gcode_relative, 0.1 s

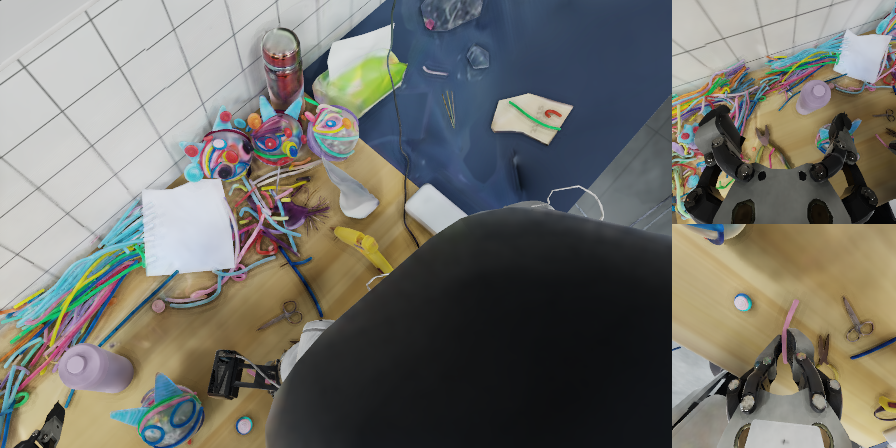R 285 53 57, 24 29 -93, 65 -76 -7, 6. L 456 343 236, 77 -23 -59, -28 -96 1, 120. Camera 164 27 1016, 26 -24 -94, -68 -74 0

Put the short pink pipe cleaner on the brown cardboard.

T1 G91 G1 X0.3 Y-26.4 Z9.8 A-0.5 B-0.2 C-1.0 S0.0
